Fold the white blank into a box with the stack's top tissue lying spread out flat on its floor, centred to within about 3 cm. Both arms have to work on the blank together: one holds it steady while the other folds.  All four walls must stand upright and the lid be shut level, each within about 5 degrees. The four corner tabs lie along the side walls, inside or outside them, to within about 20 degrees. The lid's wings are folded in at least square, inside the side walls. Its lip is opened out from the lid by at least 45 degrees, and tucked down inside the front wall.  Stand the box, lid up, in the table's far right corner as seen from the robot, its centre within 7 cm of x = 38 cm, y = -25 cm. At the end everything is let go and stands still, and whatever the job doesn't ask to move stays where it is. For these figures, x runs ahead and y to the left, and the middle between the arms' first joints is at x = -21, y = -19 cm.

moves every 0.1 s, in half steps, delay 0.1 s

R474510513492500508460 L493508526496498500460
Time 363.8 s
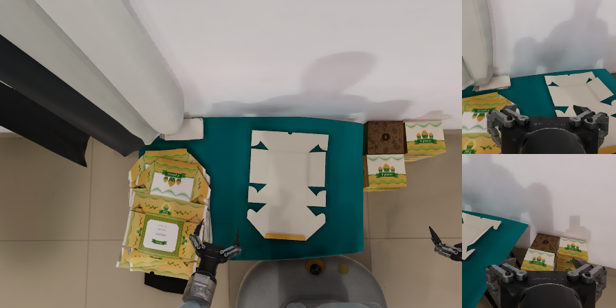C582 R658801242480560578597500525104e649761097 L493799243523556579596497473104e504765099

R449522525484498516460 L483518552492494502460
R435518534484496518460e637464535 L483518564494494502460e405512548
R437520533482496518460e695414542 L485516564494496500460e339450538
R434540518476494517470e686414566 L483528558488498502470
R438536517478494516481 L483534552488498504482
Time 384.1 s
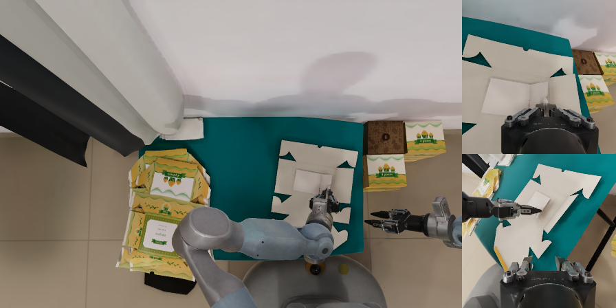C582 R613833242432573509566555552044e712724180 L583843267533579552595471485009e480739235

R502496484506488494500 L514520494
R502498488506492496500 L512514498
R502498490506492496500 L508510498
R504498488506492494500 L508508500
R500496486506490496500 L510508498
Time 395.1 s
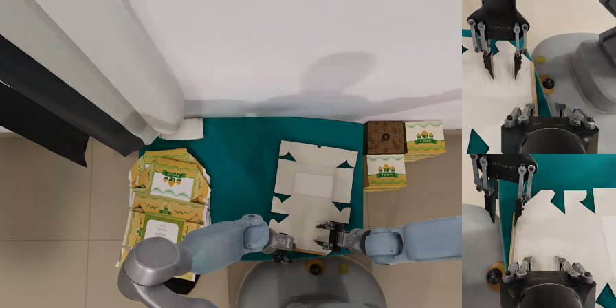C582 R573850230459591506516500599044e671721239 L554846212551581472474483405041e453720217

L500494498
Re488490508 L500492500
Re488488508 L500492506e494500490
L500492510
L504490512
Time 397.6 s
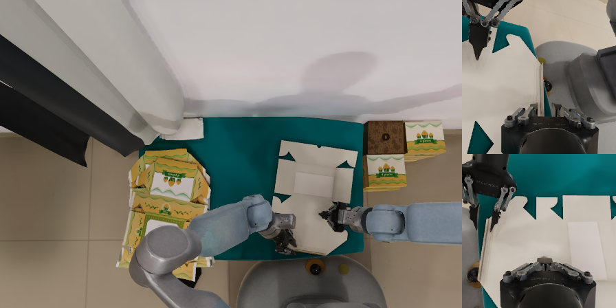C582 R575842248464593508516498599000e669710242 L555846216549576457484460410027e459723223

R502496576504500496500 L500512504490498502500
R506500578 L502510500
R502498574502500496500 L502506494
R500498580504500496500 L502506492
R496498578504500496500 L502506494
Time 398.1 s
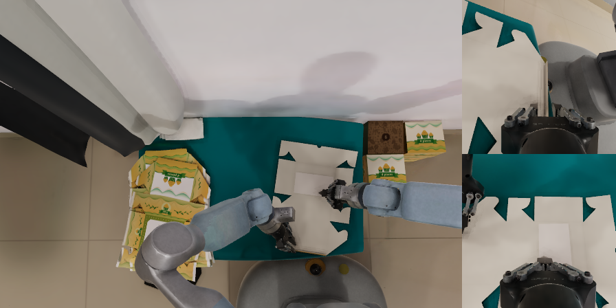C582 R575842267468594508516497599000e662706245 L555848217549574454487454412027e461726224

R498500574 L502506494
R497498548 L502506494
R497510534504500498500 L502504494500500500473
R495520524e472506511 L500504494500500500473
R497522522e472508511 L500502494500500500483
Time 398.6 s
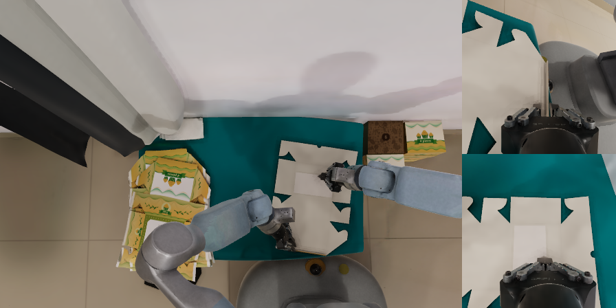C582 R575844279470595511516494599000e657706247 L555848217549574454487455412002e461727224

R502520520502500498500 L500502494
R500516514 L500502494
R498512510 L498502496
R500510510500500498500 L498502496
R498506506
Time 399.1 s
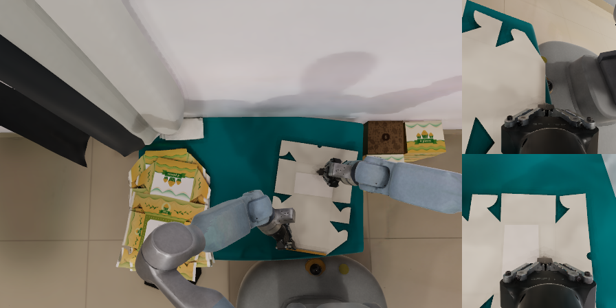C582 R576848283471595511516493598000e653708248 L555849216549574454487455412002e461727224

R496506500
R498510498
R498510498
R498506500
R498506500
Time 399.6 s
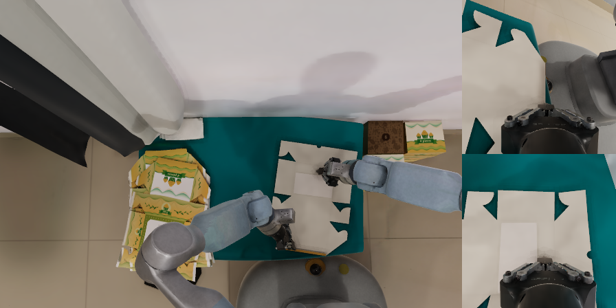C582 R576850283472595511516493598000e652710249 L555849216549574454487454412002e461727224

R498504498
hold
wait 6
L500486502490500502499
L500470502482500502499
L502462506478502503499
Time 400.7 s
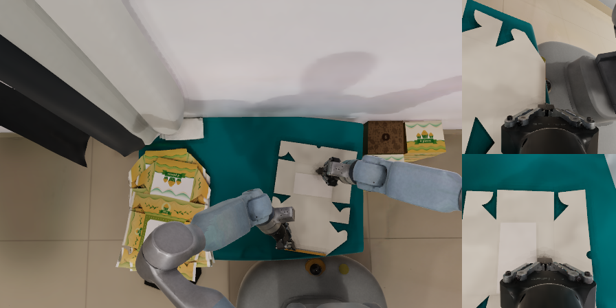C582 R575850283471595511516493598000e652710249 L555847216548573451488451414002e462727225

L502462508476502505499
L504462510476500505499
L504464510478500505499e520504518
L504464514478500503499
L506464514478500503499
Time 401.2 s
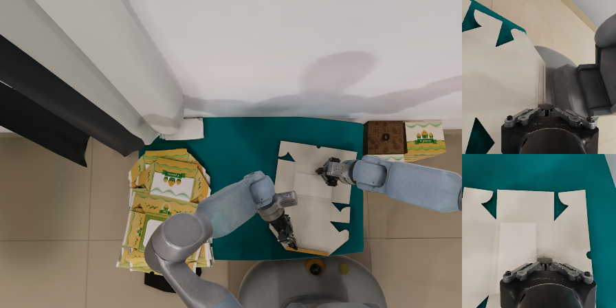C582 R575850283471595511516493598000e652710249 L555838217546563437489434426002e466726229

L504478510488500502499
L504490506
L504496504500500500514
L504496504500500500513
L504496504500500498511
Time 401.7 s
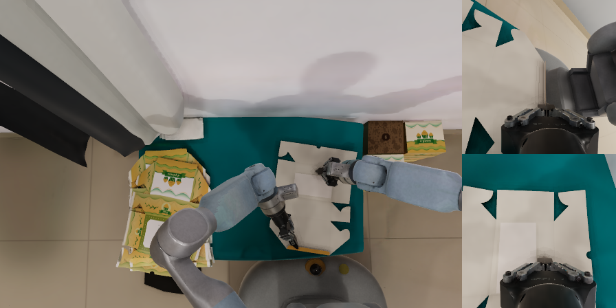C582 R575850283471595511516493598000e652710249 L555835218545558432490428431011e469726232

L504496504
L504498504
L502498504
hold
hold
hold
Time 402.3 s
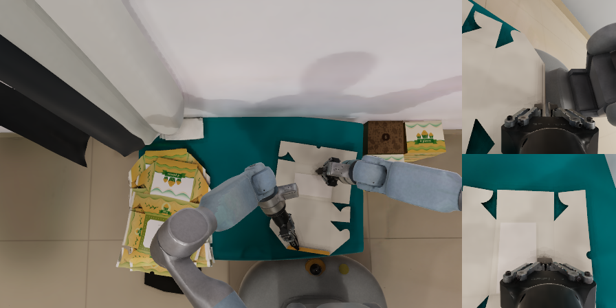C582 R575850283471595511516493598000e652710249 L555834219545558432490428431014e468726231

L482482508
L462464517
L445472523514496494486
L438488519526494485486
L436494513530492481492
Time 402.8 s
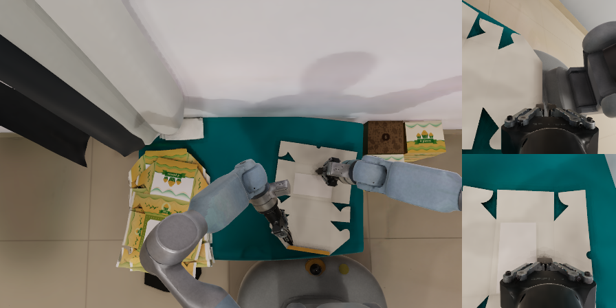C582 R575850283471595511516493598000e652710249 L548829223549561437488433426004e463722227

L442496515530492481500
L448506521530492481500
L451516529532492481500
L461526529528492481500e465514441
L471528525522492486500e477520457
